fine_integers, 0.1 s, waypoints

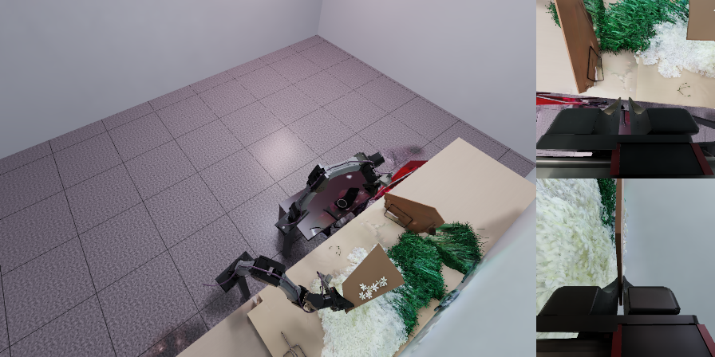R 515 42 155, 53 85 -2, 12 -5 99, 5. L 275 566 246, 81 -4 -58, -4 -100 1, 14. Camera 378 -354 1431, -41 40 -82, 70 72 0
51462,4197,15472,6900,19338,19573,456,27544,56577,24594,27695,-466,14228,1404

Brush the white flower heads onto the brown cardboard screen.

52458,3788,15672,7995,19517,20129,16,27516,56517,24518,27688,-372,14100,1385
